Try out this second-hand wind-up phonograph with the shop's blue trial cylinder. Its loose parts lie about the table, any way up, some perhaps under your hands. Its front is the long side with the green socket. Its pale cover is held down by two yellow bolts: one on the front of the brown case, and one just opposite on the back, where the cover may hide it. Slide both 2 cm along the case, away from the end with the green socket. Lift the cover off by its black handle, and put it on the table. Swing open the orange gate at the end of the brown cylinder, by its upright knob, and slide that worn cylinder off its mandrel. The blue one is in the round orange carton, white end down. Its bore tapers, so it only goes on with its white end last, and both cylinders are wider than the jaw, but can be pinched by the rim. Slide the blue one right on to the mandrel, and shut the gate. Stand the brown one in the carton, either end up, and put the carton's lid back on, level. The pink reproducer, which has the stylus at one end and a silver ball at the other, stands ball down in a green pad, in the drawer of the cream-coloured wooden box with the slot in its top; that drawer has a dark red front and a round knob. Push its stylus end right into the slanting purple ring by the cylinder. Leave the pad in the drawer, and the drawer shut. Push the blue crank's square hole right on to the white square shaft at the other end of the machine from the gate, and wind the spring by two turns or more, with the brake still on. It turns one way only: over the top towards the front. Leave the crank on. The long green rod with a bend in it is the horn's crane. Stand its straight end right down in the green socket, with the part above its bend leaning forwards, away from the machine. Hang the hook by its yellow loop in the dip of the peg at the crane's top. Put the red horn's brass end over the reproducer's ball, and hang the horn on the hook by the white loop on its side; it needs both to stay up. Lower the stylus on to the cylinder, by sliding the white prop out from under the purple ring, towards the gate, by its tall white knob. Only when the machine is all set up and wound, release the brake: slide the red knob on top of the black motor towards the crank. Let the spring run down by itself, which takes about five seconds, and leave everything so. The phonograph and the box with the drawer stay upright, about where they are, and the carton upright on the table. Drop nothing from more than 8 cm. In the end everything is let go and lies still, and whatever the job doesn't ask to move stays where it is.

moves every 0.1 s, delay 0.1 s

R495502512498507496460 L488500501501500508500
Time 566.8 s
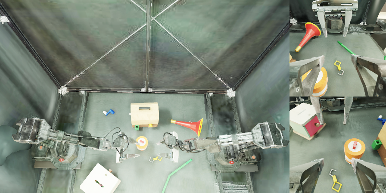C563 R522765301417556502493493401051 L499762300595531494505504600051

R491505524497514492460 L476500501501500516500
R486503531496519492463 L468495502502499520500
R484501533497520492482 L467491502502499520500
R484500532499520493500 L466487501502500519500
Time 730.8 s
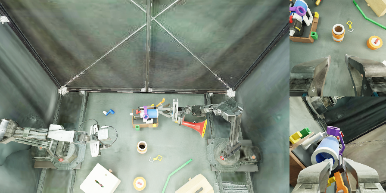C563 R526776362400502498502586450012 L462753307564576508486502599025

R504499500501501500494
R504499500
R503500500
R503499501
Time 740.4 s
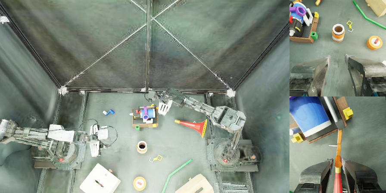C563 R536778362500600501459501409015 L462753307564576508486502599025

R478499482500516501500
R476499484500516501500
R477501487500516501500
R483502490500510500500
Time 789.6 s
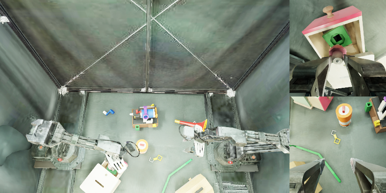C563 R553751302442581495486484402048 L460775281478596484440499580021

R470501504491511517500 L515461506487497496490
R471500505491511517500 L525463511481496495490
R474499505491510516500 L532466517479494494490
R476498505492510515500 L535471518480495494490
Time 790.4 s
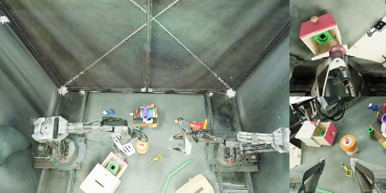C563 R535750305416554499474459412048 L474757288486585450437531571021

R485497501494508511500 L528481518484498494490
R483496502493510513500 L531479519482499493490
R487497501495507510500 L525482517486499494490
R487496501494508510500 L526482519485498493490
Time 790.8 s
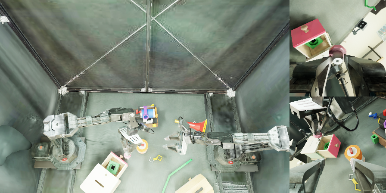C563 R529748306409542504472449419048 L484753294491575434438548562021

R485494501493510512500 L529480520481499491490
R489497500495508509500 L522483516486499493490
R490496500495509509500 L522482520485498492490
R488495502493511511500 L526479520482499490490
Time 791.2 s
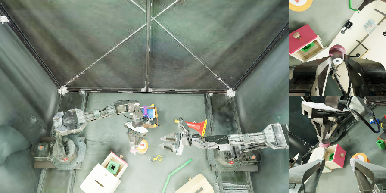C563 R524746306406531511471439426048 L492749299497562422440561551021

R487494502493513513500 L529478525479499489490
R489494501494512512500 L526478526480498490490
R492494500495509509500 L519481520485499491490
R494493501496508508500 L516482516488499491490
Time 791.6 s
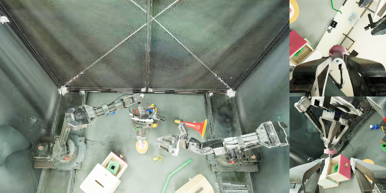C563 R519745306405520523470429436048 L501745306502543410445576535021

R494492500497508508500 L514482514489499491490
R495491499497507507500 L512483513490499492490
R496492499498505506500 L509484512491499493490
R496493500498504505500 L507485510493499493490
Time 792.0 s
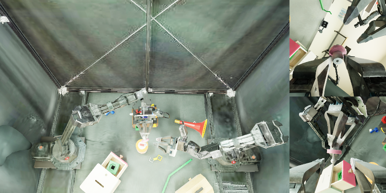C563 R518744307406514531469424443048 L506743310505531405449582525021

R497493500499503504500 L505486509495499494490
R496492498497506507500 L503487506497499495490
R495491498496510510500 L501488505498499495490
R496491498496509509500 L500488504499499496490
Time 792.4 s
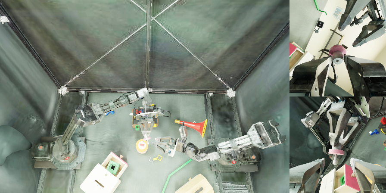C563 R516743307408510538470420448048 L507742312506526404450584520021

R497492499496511510500 L500489504499499496490
R497493501495514512500 L500489504500500496490
R498493499497510509500 L500489504500500496490
R500494498499504505500 L500492503500499497490
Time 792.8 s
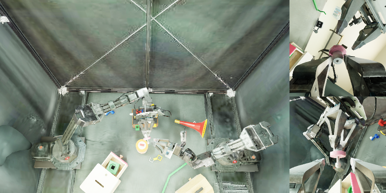C563 R515742307414503550473414457048 L507741312506526404452585520021

R501494500 L500495503
R501495500 L499496501
R501495500 L499496499
R501495500 L499497499
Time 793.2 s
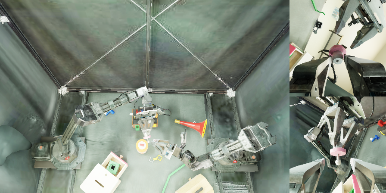C563 R515742307415501552473413459048 L507740313507525404452586519021

R501496500 L499497499
R500496499 L499496499
R501497500 L499497499
R500497500
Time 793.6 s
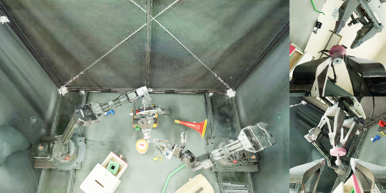C563 R515741307415501552474413458048 L507740313507526404453586519021

hold
hold
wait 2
R497500504
R493501508501501499500
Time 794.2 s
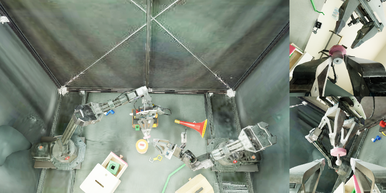C563 R515740307414500552475413458048 L507739313508526404453586519021

R492500509
R492503508
R494504502
R496504499501499499500
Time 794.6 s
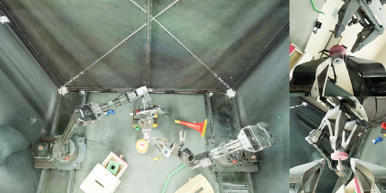C563 R513740309415500552475413458048 L507739313508526404453586519021

R497504498
R498504499
R499504500
R499505500
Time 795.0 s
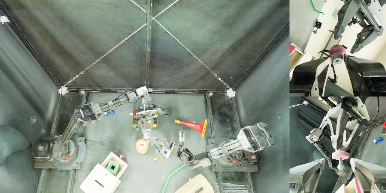C563 R512739308414499551475413457048 L507739313508526404453586519021

R498504502
R498504504500501499500
R495502506
R493501507
R492500507
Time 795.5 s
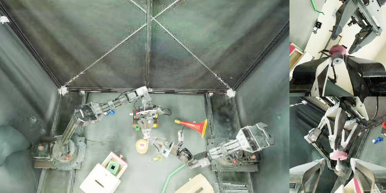C563 R511740309414500552474414457048 L507739313508526404453586519021

R494500505
R493501503
R492500502
R491500503
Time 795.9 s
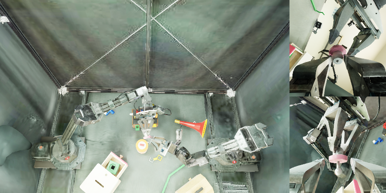C563 R509740311415500552474414457048 L507739313508526404453586519021

R493500503
R496500502
R498501501
hold
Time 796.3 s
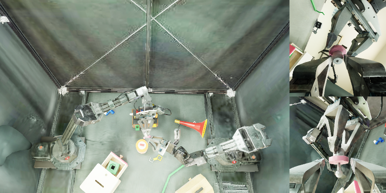C563 R507741311415500552474414457048 L507739313508526404453586519021

hold
hold
R500500501499500500460
R500500501500499500460
R500499501500500501466
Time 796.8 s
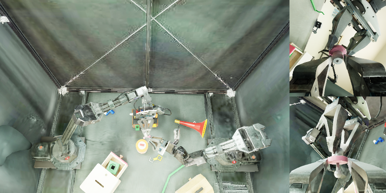C563 R507741312415500552473414457036 L507739313507526404453586519021

R500499499500500501466
R500499499500499500466
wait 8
L501500499500500500514
L501500498500500500514
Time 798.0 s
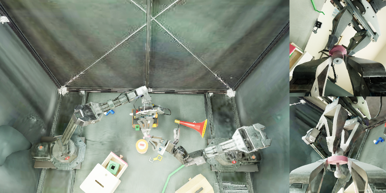C563 R506741312414500552474413457036 L507739313507526404453586519021

L501500498500500500512
hold
R502498501
R501499500
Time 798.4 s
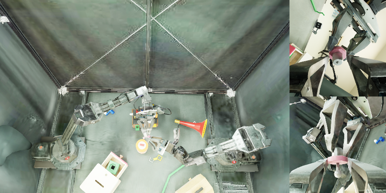C563 R506741311414500551474414457036 L507739313508526404453586519034

hold
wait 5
L499497512
L498495524
L499494533
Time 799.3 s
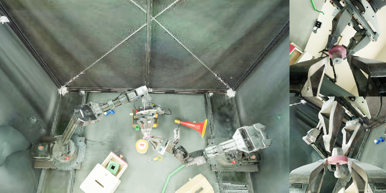C563 R506740312414500552474413457036 L507737314507526404453586520034

L499498540
L494500530507497498500
L489503518514496495500
L480503507519498493500
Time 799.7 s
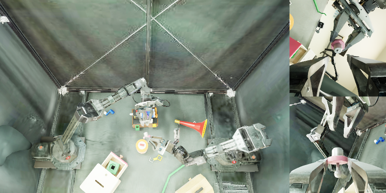C563 R506740312414500552474413457036 L505736324508530405454586523034

L473499501521499493500
R500507509493502501490 L469500498521501494500
R500514519485504502490 L467503496522501495500
R500519526480505503490 L467506493522503496500
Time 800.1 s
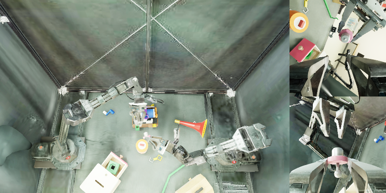C563 R507741313415502552475411462036 L496735323511552415462581544034

R499521529479506503490 L467508490522504496500
R499522527480506502490 L468510486521505496500
R499522526480506502490 L469511485521505496500
R499520525480505503490 L470513484521505496500
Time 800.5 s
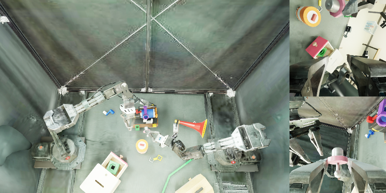C563 R507748322418512556478403489036 L484736319512571431469569566034

R498518524479505503490 L470515485521505496500
R498518524479506503490 L471516485521505496500
R497518522480506504490 L471517485521505496500
R497518522480506504490 L471518486521505495500
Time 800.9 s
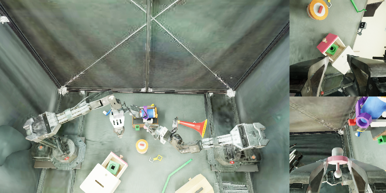C563 R507755330422524557482403516036 L473739312513586450478551583034

R497516522480506505490 L470519488521505495500
R497515520481506504490 L472519491519505495500
R497513518484505503490 L476518494516504496500
R496510514487504503490 L480517497514503498500
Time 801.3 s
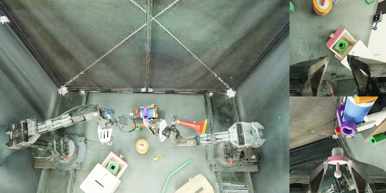C563 R507762338425534556489409541036 L461742306519594471488532594034

R497506509492502502490 L490513501509501500500
R496503507494501502490 L492513502507501500500
R496503507494502502490 L493513503507501500500
R497503507494502502490 L492513502507502500500
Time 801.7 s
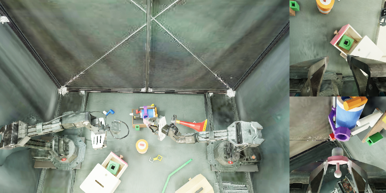C563 R507765341425539554493414551036 L456744304522596481492521597034

R497503507495502501490 L494512502506502501500
R497502507495501501490 L495511503505501501500
R497502506495501501490 L496512503505500501500
R497502505495502502490 L496512503505500501500
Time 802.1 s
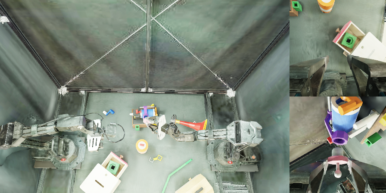C563 R507766342426541553495418557036 L452745304524596486495516599034

R497501506496502502490 L497511502505501501500
R497500505 L499510503504500502500
R497498504 L502509503502500502500
R497497502 L504509504502499503500
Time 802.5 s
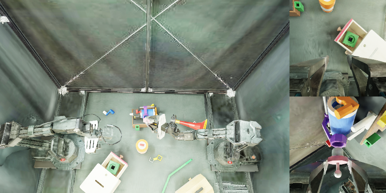C563 R507767344427543553497420560036 L450746303526596489497512599034

R497497501 L504508504501499503500
R498498501 L504508504501499503500
L504508504501499503500
L504508503501499503500
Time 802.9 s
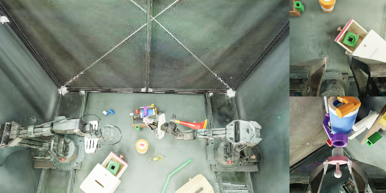C563 R506767344426542553497420560036 L450747304526596490497512599034

L502505502
L501503501
hold
hold
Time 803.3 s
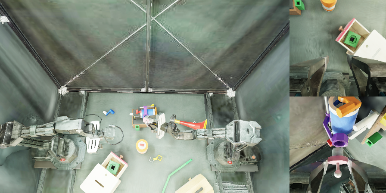C563 R506767344426542553497420560036 L451748304524597490496511599034

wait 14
R500502502
R499504505
R499505506
R500505505
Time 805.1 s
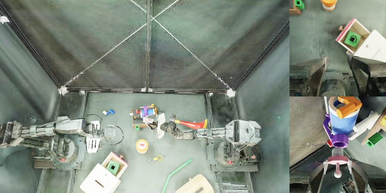C563 R506767345426542553497420560036 L451748304524597490496511599034

R500504503
R500503502
R500503501
hold
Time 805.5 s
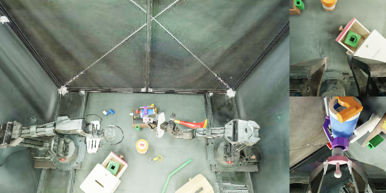C563 R506768346426542553497420560036 L451748304524597490496511599034

R500502500
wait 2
R501502500
R502503500
R502504501
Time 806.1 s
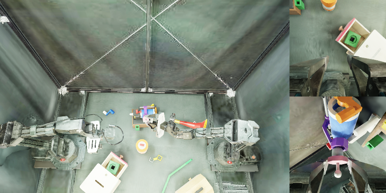C563 R506768346426542552497420560036 L451748304524597490496511599034

R503505502
R503507502
R503508501
R502506503499500499490
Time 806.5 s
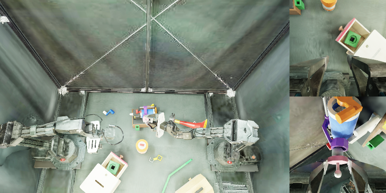C563 R506769346426541552498420560036 L451748304524597490496511599034

R500504505498500499490
R500503505
R501504507498501500490
R502505508
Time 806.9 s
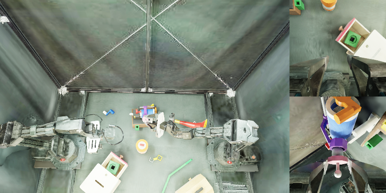C563 R505769346425542551497421561036 L451748304524597490496511599034

R502505509
R502506509
R503507508499501499490
R503508505
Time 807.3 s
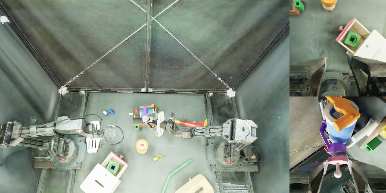C563 R506771348425543551497422562036 L451748304524597490496511599034

R503506504499501499490
R503505503
R504505503
R503505503
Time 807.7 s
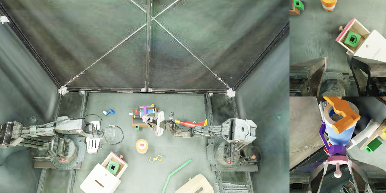C563 R505772348425543551497422563036 L451748304524597490496511599034

R503504503
R503505502
R503504502
R503504502
R503503502
R503503502
R503503502500501499514
R503503502500501499514
R503504502500501499511
hold
R499499497
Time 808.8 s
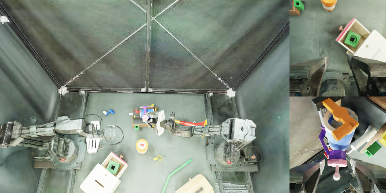C563 R507773350427544552498423563048 L451748304524597490496511599034

R498498497
R499498497
R498499497
R498498497
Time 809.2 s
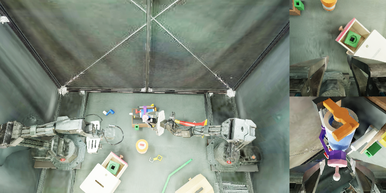C563 R507773350427544552498422563048 L451748304524597490496511599034

R499499498
hold
hold
hold
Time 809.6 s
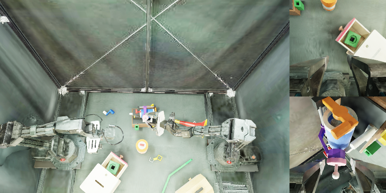C563 R506773349427544552497422563048 L451748304524597490496511599034

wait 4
R509493493 L506507499496507501466
R519488487 L511515499492513503466
R523483483501498500500 L514520502489515503481
R524483482502496499500 L515521502488515503500
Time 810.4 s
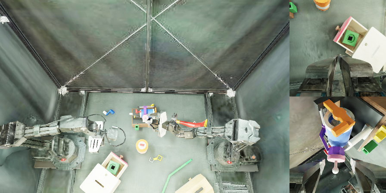C563 R510771347427544552497422562048 L453752304520596483507516598000

R521487485505491495500 L515521502487515503500
R518491485509486492500 L514521502486516502500
R517494487510483490500 L514521503486516500500
R517494489510483490500 L515520504486515499500
